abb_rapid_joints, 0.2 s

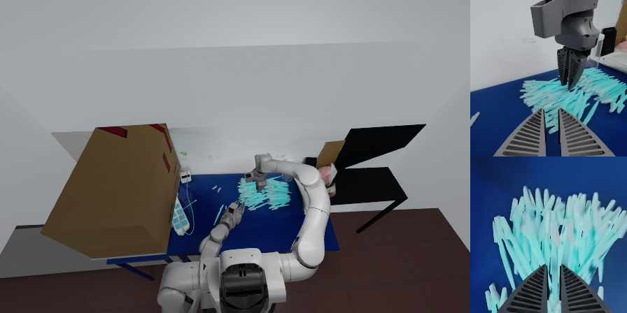R joints 30 -31 -125 -83 36 -35 55, 553 -174 48, 0 0 -100, 100 9 0, 19. L joints 94 11 30 -146 4 59 -1, 441 -48 104, 75 -43 -50, -50 -87 0, 20. Camera -129 22 1303, 61 -4 -79, -8 -100 -1
T_ROB_R: MoveAbsJ [30.3,-30.6,-125.1,-83.3,35.7,-35.4,55.0], vmax, fine, tool0;
T_ROB_R: g_MoveTo 18.7;
T_ROB_L: MoveAbsJ [94.4,10.9,29.6,-145.7,3.9,58.9,-0.7], vmax, fine, tool0;
T_ROB_L: g_MoveTo 20.4;

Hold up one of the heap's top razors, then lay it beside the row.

T_ROB_R: MoveAbsJ [29.4,-30.2,-125.5,-82.0,34.5,-32.9,55.1], vmax, fine, tool0;
T_ROB_R: g_MoveTo 19.4;
T_ROB_L: g_MoveTo 22.4;
